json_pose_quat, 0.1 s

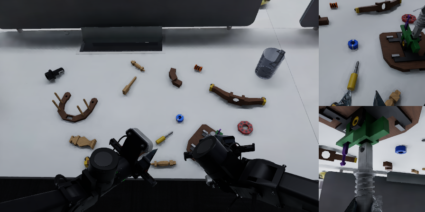R 269 -131 128, 77 -1 -64, -6 99 -9, 16. L 251 42 101, 64 -65 -42, -71 -70 0, 22. Camera 4 4 707, 54 2 -84, -1 -100 -3
{"right": {"position": [0.269, -0.131, 0.128], "rotation": [0.425, -0.047, 0.903, -0.029], "gripper": 0.016}, "left": {"position": [0.251, 0.042, 0.101], "rotation": [0.207, 0.777, -0.327, 0.497], "gripper": 0.022}}

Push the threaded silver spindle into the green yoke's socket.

{"right": {"position": [0.270, -0.131, 0.122], "rotation": [0.426, -0.047, 0.903, -0.027], "gripper": 0.000}, "left": {"position": [0.251, 0.042, 0.102], "rotation": [0.206, 0.777, -0.327, 0.497], "gripper": 0.023}}
